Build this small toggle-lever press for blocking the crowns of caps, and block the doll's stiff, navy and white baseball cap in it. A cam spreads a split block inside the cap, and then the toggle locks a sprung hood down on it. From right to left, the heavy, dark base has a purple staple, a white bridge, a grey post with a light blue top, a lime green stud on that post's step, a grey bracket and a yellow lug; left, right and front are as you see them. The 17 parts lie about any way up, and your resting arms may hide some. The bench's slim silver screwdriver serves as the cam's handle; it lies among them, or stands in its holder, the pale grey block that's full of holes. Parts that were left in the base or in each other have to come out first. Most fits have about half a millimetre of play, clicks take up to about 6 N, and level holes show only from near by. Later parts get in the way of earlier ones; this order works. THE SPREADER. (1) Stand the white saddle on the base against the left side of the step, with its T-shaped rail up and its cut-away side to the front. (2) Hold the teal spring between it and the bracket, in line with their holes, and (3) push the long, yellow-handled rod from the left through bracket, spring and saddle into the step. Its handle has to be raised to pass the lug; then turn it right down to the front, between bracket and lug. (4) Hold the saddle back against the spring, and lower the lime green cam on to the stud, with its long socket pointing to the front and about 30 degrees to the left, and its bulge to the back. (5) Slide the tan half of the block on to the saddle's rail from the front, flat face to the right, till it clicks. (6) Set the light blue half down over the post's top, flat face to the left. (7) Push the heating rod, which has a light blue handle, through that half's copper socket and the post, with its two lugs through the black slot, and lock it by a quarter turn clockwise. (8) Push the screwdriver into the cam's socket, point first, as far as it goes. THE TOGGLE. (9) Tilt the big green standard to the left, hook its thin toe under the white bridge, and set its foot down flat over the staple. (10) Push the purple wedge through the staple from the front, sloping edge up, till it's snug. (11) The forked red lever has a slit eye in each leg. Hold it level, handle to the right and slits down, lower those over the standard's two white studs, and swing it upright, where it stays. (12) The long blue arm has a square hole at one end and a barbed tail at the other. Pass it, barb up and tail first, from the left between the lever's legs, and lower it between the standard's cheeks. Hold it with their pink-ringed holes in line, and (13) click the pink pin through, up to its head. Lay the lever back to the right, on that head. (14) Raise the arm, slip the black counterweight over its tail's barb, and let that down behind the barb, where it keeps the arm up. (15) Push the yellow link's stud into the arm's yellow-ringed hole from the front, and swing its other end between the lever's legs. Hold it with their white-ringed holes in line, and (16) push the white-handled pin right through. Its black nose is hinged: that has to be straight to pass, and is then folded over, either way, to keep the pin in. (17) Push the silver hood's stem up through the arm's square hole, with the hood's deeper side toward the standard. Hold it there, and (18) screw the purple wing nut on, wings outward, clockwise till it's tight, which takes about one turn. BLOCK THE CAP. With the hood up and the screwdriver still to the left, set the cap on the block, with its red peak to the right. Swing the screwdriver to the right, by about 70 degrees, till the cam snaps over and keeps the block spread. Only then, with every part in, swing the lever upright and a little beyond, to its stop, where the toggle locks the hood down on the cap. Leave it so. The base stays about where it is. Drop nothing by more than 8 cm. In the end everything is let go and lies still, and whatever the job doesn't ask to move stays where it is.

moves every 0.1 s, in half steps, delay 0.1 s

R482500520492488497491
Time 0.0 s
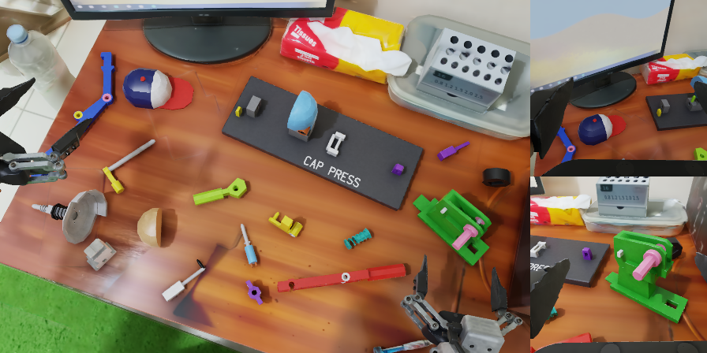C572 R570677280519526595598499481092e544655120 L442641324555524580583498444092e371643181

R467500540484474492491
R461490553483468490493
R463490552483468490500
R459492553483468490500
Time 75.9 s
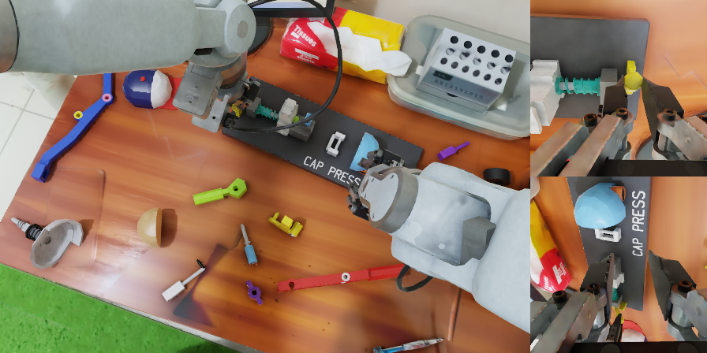C572 R536680310492589544459537417026e585546233 L490699347506599513409500542013e435563295

L503500501500506500490
L503500501503504503490
L504500500504502505490
L506500498502500506490
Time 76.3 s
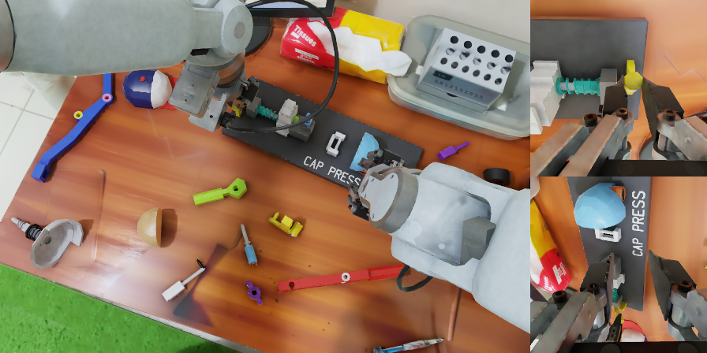C572 R536680310492589544459537417026e585546233 L490699348505599513410499544013e435563295

L506500498502498504490
L506500498502496504490
L507500497500494500490
L507500497498494496490
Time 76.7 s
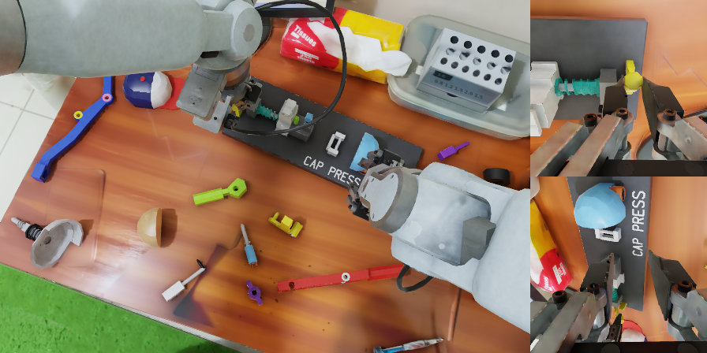C572 R536680310492589544459537417026e585546233 L490699347502599514409496542013e436563295

L507500497498500496490e484508502
L508500499500506496490e484508502
L508500499
L506500498
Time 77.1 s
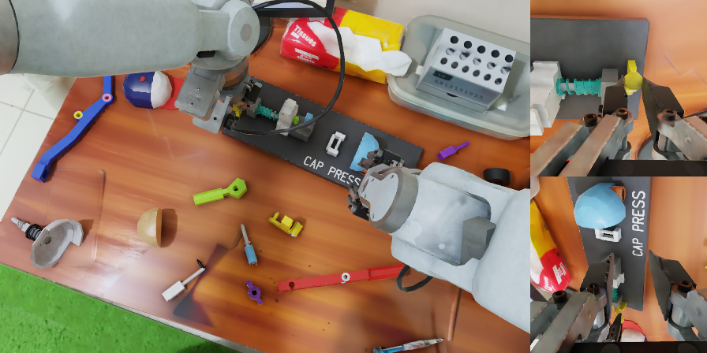C572 R536680310492589544459537417026e585546233 L491699347504599514410498543013e435564295

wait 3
L506500500
L512500497
L512500497
L508500499
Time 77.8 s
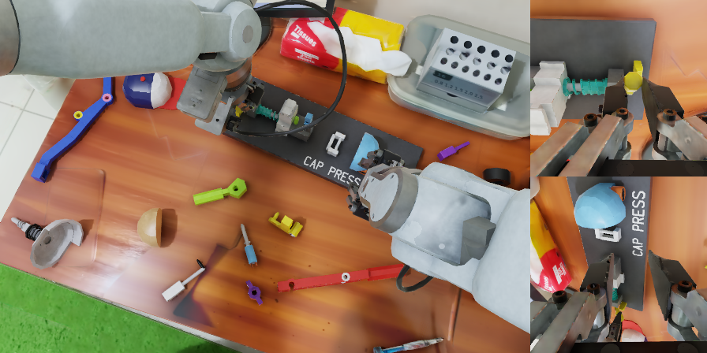C572 R536680310492589544459537417026e585546233 L492699347505599514410498543013e435563295

L506500500
L506500500
L506500500
L506500498
L506500498
L506500500
L506500500
L506500498
L506500498
L506500498
L506500498
L506500498
L503502497510500494490
L500506496521500489490
L501506491529500486490
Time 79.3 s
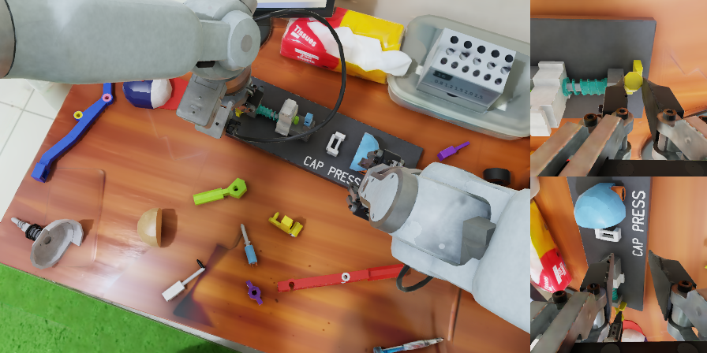C572 R536680310492589544459537417026e585546233 L492699346507597521410498543013e432563295

L501508491531500485490
L501508493528500484490
L501508493528502484490
L501508493529502486490
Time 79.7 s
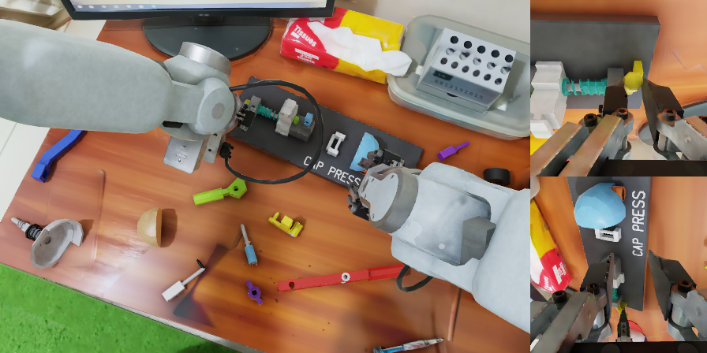C572 R536680310492589544459537417026e585546233 L491701345517590541409498542013e427563295

L501508493529502486490
L502508495528502484490
L502510495528502484490
L502510495529500486490
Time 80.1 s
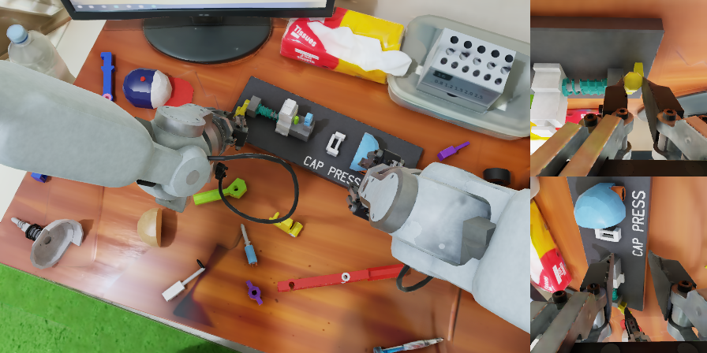C572 R536680310492589544459537417026e585546233 L491702345525577559409498542013e425568296

L503508497529500486490
L503506497518502491490e490540508
L503502497506502498490e481522501
L503500497
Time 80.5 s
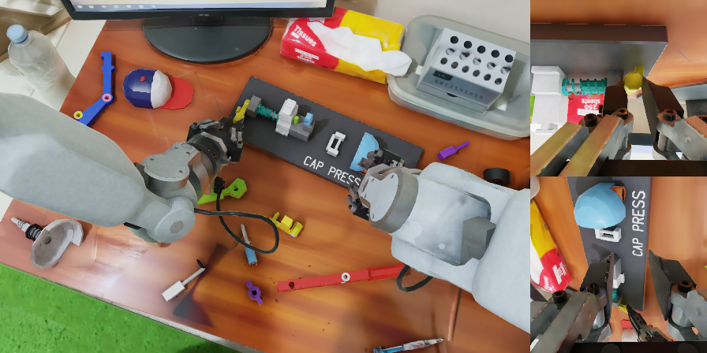C572 R536680310492589544459537417026e585546233 L491704345529566569409498541013e425574298

L504500498
L504500498
L504500498
L504500498
L504500498
L504500498
L504500498
L504500498
L504500498
L504500498
L502500499500502500520
L500500500500500500520
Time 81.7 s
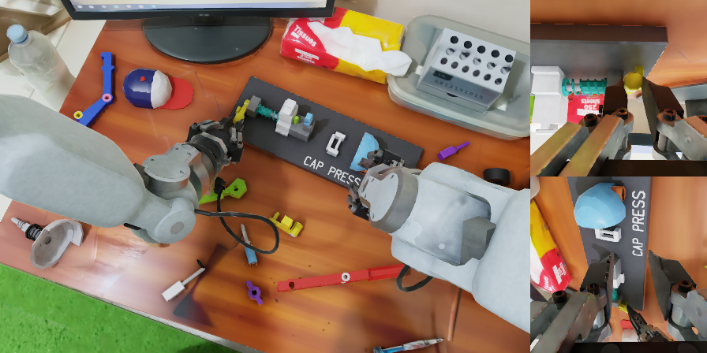C572 R536680310492589544459537417026e585546233 L491704345529567569409498541014e424575298

L500500500500500500518e478512500
L493502503500498500507e480512499
L485496495
L484486487
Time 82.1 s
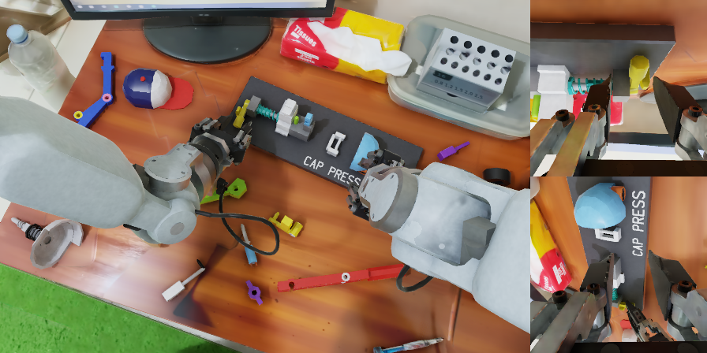C572 R536680310492589544459537417027e585546233 L492703344530566568409499541032e420576297

L477468470e452488489
L472456458e436486485
L481472469
L492490486
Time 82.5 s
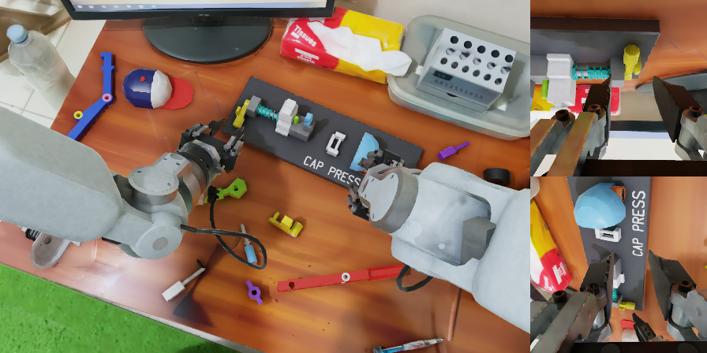C572 R536680310492589544459537417027e585546233 L489697338530566568409499541032e415574296

L492500501
L493500503
L493500503
L493500503
L493500503
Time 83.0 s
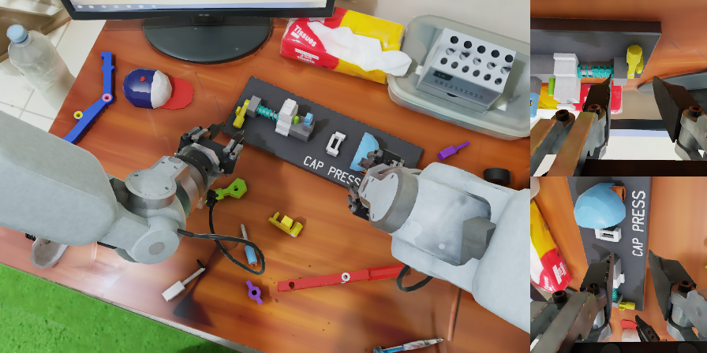C572 R536680310492589544459537417027e585546233 L489697338530566569409499541032e414574296

L494500502
hold
hold
hold
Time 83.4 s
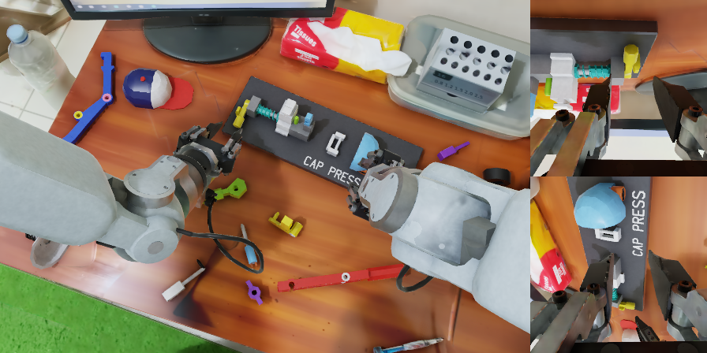C572 R536680310492589544459537417027e585546233 L488697338530566569409499541032e413573295

L491502484495514504517
L483504470492530507517
L476506462491534510513
L475508460491534510500e449474476
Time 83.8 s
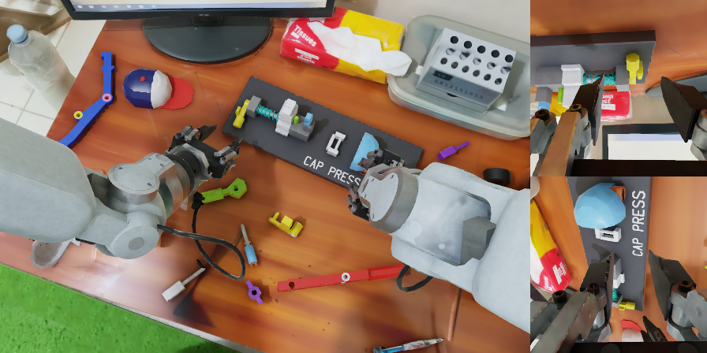C572 R536680310492589544459537417027e585546233 L486697333537571560417496556048e408569293

L474506459491534510500e451474475
L467506457491534510500
L470504454490534508500
L468508455489534511500
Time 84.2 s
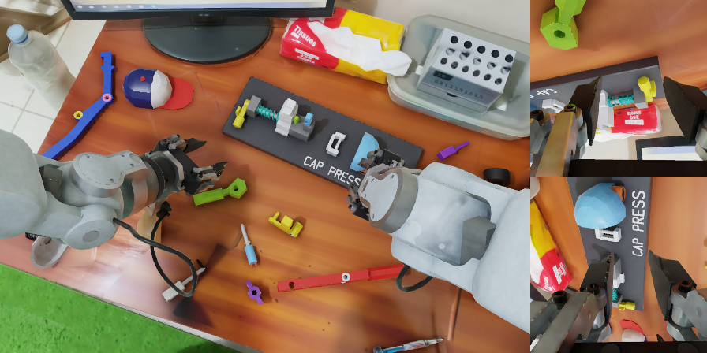C572 R536680310492589544459537417027e585546233 L481699325545576547432495573049e401564289

L471508456489534511500
L471504462493532509500
L479502480496518506500
L483504481495516504500
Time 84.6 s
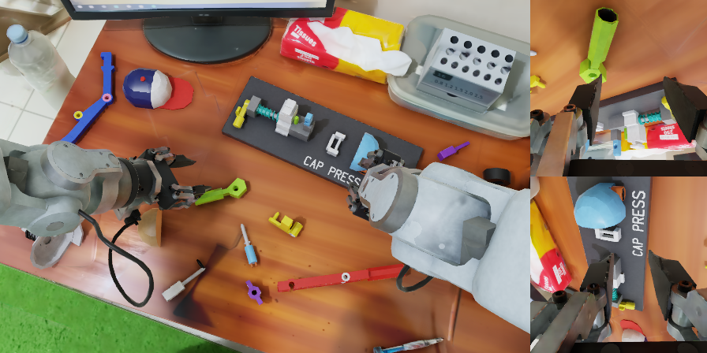C572 R536680310492589544459537417027e585546233 L475700316548582530452496587049e398557285

L486504477493522505500
L483504481494520507500
L491500493498512505500
L492500490499512503500
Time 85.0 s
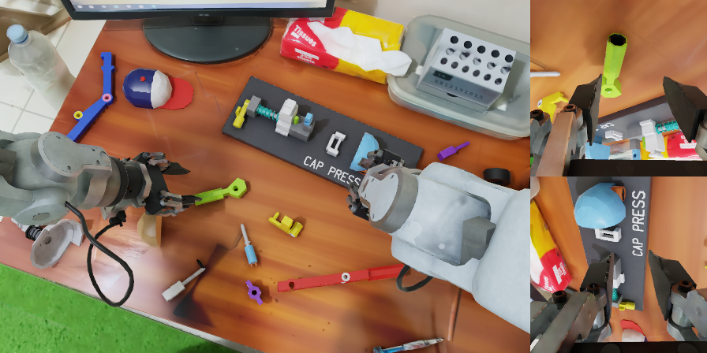C572 R536680310492589544459537417027e585546233 L473701312549585521463498593049e399555284

L493502488497514503500
L492502490497512503500
L493502492498512505500
L491502489498512505500
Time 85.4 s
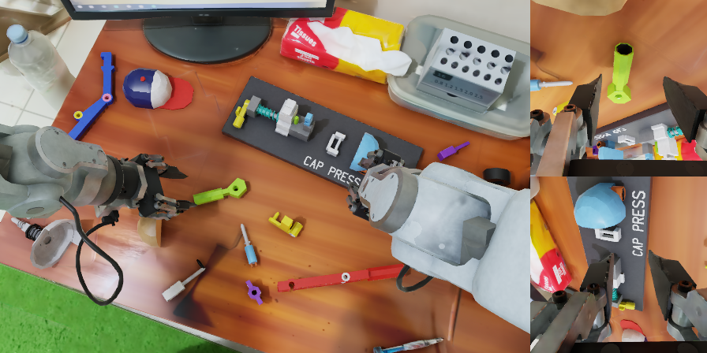C572 R536680310492589544459537417027e585546233 L472701310548586516470499596049e400554284

L494500492497510503500
L497500497498506501500
hold
hold
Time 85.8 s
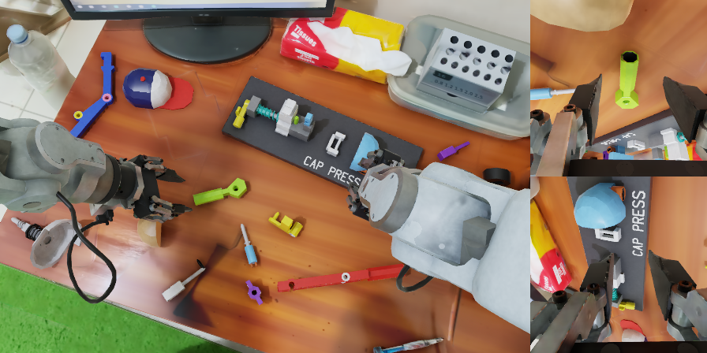C572 R536680310492589544459537417027e585546233 L470701309547587512476500597049e401553284

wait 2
L509514501
L513526501499498498500
L513528501
L512522504
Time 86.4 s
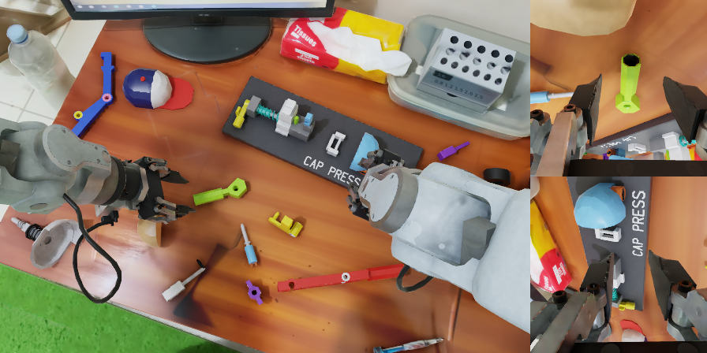C572 R536680310492589544459537417027e585546233 L472705309548587512475501597049e403556286

L512518504
L510514504
L508512503
L510512503
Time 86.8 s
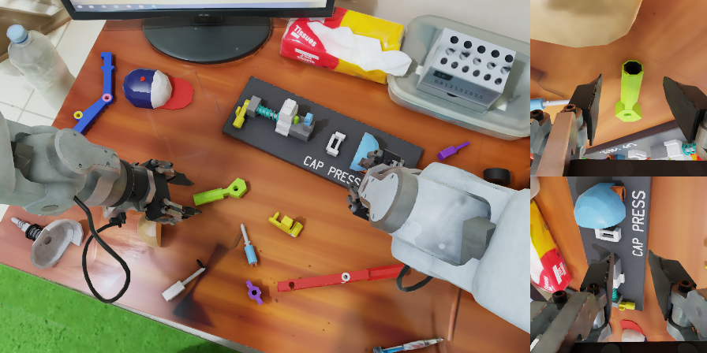C572 R536680310492589544459537417027e585546233 L474708309548587512475501597049e405559288

L510512503
L510512503
L505506502
hold
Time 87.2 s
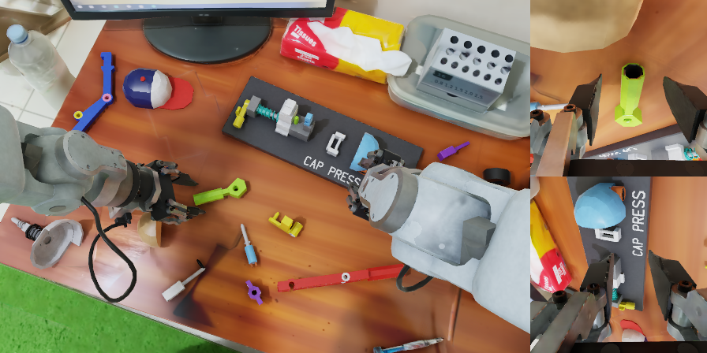C572 R536680310492589544459537417027e585546233 L475710310548587512475501597049e406560289

hold
hold
L503500501500500500460
L502500499500500500460
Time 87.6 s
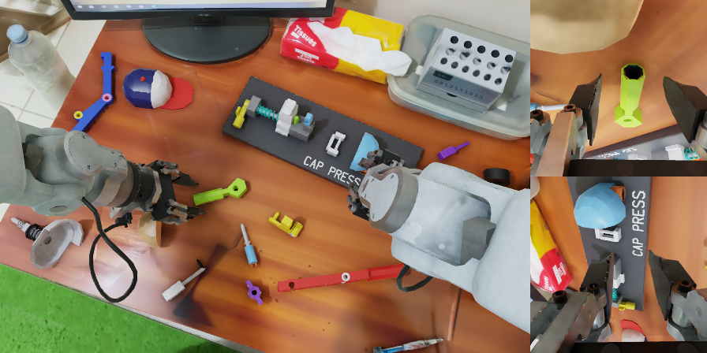C572 R536680310492589544459537417027e585546233 L475710310548587512475501597045e406560289

L502500499500500500460
L500502500500500500478
L500502500500500500483
L499500498500500500483
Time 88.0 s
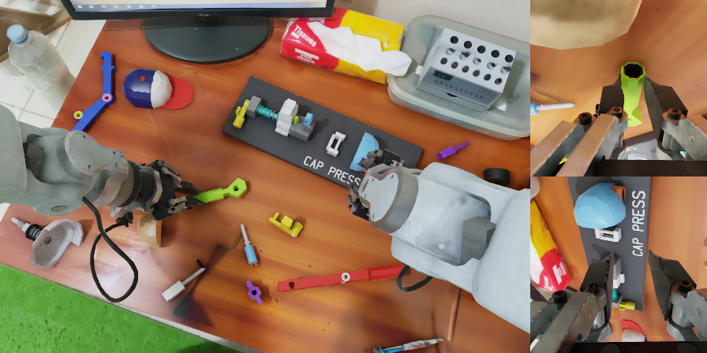C572 R536680310492589544459537417027e585546232 L475710310548587512475500597017e406559289

L499500498500500500483
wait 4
R494476496492512507523 L502468499
R488452492486524514523 L502434499
R489446505488526513518 L524426495498490494490
R493464503490522513506e485472489 L540438481494482492490
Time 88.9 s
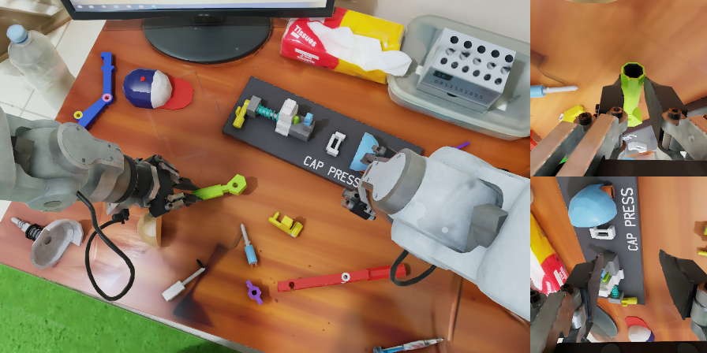C572 R534674308491592538446527420048e585543231 L477700310549586513472501596017e404554286

R494476502489520511500e479472496 L547450472493482492490
R498478501490518508500 L550448475494482492490
R496480502490518508500 L550448475494482492490
R493480499489518511500 L553446472494484492490
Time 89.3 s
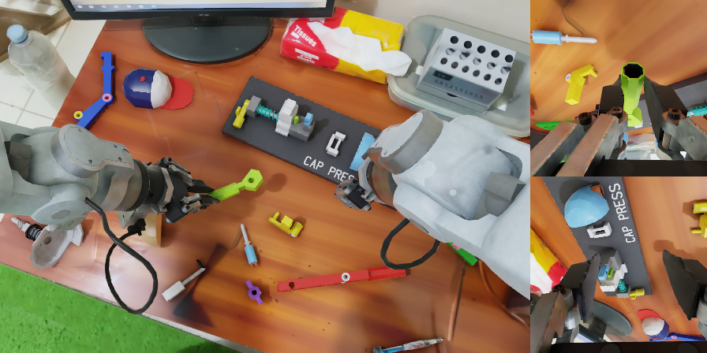C572 R533670307489594532435518426049e582540230 L484692305551585515461507592017e401550283

R496484502494512507500e478476498 L537462480496490495490
R497484503494514507500e471472499 L537462480496490495490
R497486499492516507500 L544456480496484495490
R497484499491518510500 L554446474495484493490
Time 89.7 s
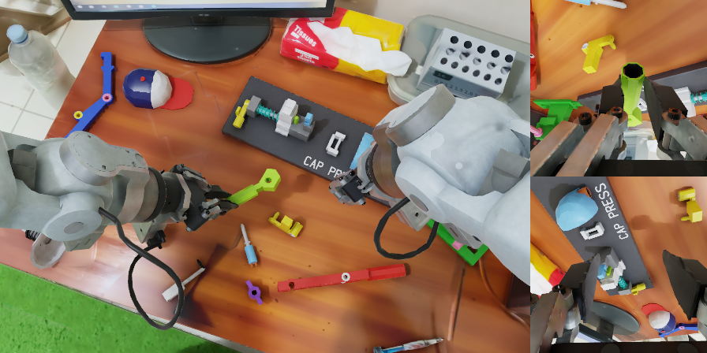C572 R531667307486595527426508434049e579536229 L493683301552583519450512586017e401547280

R497488499494512507500 L537464479496492495490
R496486502492514507500e478482500 L537464480495490493490
R492486497489518511500e474480500 L543456478494480492490
R496484500490520508500 L552446474494480492490
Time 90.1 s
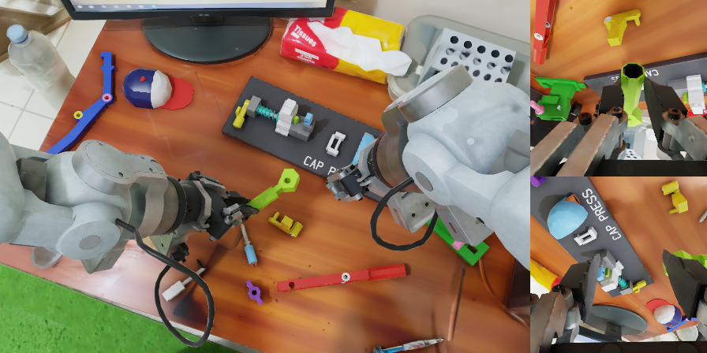C572 R529665305482596523419499441049e578535229 L500676297553582521442517580017e401546280

R494484496487524512500 L531468481496492495490
R490482496485528515500 L515486494
R490480496485530515500e487490499 L503496501
R490482496485530515500e483488501 L503498501
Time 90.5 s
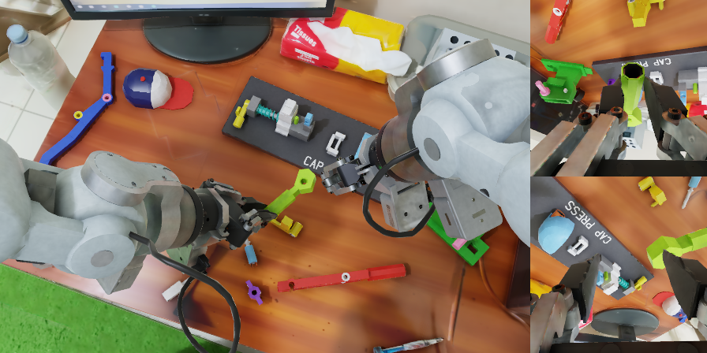C572 R526662303475596515410483460049e576533229 L505671294554581522438521576017e402544279

R489484494483528516500 L503498501
R489486494483528516500 L503496501
R490486496485530515500 L503498501
R491488493485530515500
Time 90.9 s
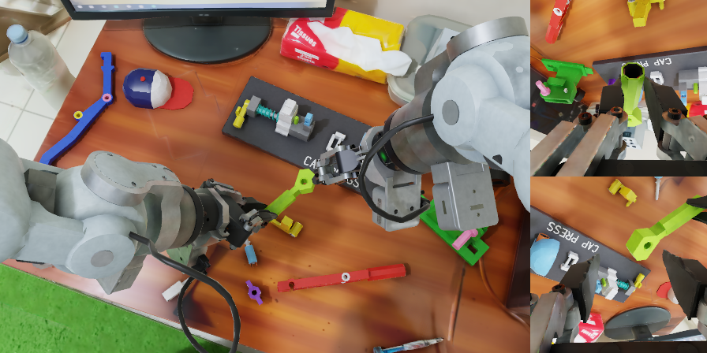C572 R523659301466594509407468483049e574532229 L505671294554581522438521576017e402544279

R491488493483530516500
R491490493482530514500
R491494493482528514500
R491494493483528516500e516510498
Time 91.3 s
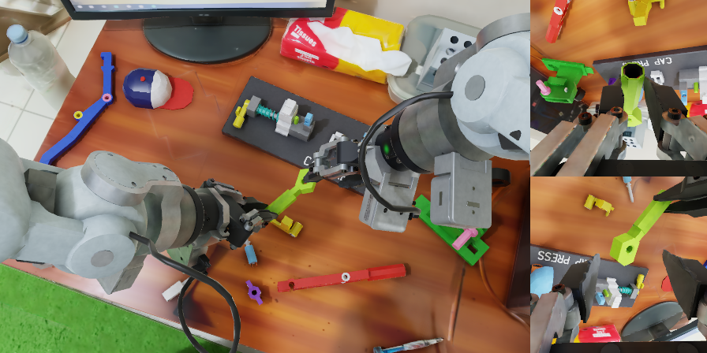C572 R519656299457590505410457508049e574532229 L505671294554581522439521576017e402544279

R493498494483530516500e526516496
R488500492483530516500
R487504490483528516500
R492508490483528516500e535524496
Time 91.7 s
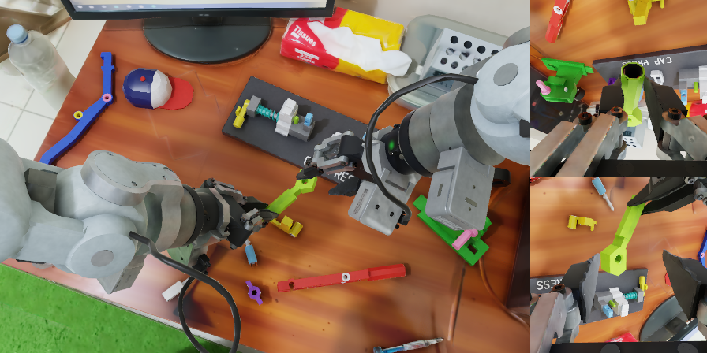C572 R516656298448585505420449532049e577534229 L505671294554581522438521576017e402544279

R494514490483530516500e549534493
R488512492482530518500
R488514492486522512500
R498518494492514507500e537532496
